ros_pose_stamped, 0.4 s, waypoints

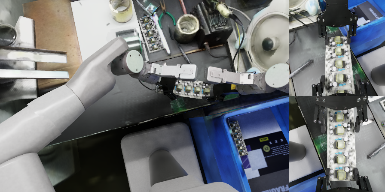R 327 -214 104, 18 45 -88, 92 -38 -1, 52. L 367 -113 104, -27 -64 -72, -92 38 1, 69. Camera 266 38 773, 14 -3 -99, -25 -97 0
right_pose: {position: {x: 0.3268, y: -0.2144, z: 0.1039}, orientation: {x: -0.805, y: -0.539, z: -0.204, w: 0.140}}
right_gripper: {position: 0.0523}
left_pose: {position: {x: 0.3668, y: -0.1131, z: 0.1035}, orientation: {x: 0.516, y: -0.770, z: 0.206, w: 0.313}}
left_gripper: {position: 0.0692}

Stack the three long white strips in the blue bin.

right_pose: {position: {x: 0.2972, y: -0.2650, z: 0.1008}, orientation: {x: -0.810, y: -0.530, z: -0.205, w: 0.148}}
right_gripper: {position: 0.0111}
left_pose: {position: {x: 0.3820, y: -0.0815, z: 0.1375}, orientation: {x: 0.517, y: -0.771, z: 0.205, w: 0.310}}
left_gripper: {position: 0.0700}
